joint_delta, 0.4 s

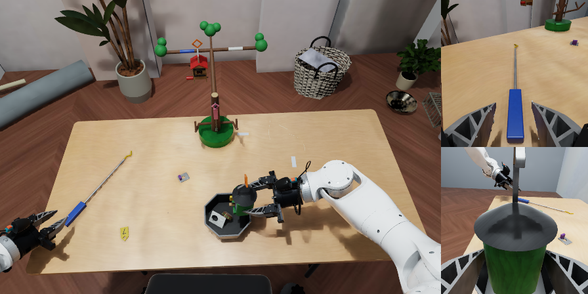R joints -45 -41 24 -76 46 -12 65, 400 -73 142, -7 94 -33, 100 8 0, 56. L joints 64 -9 -9 -63 -85 -35 -39, 391 477 50, 77 -45 -44, -51 -86 -1, 37. Camera 5 -15 974, 57 1 -82, 1 -100 -1

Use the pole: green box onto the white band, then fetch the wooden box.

R500500500500500500500460 L503497501504499499497501
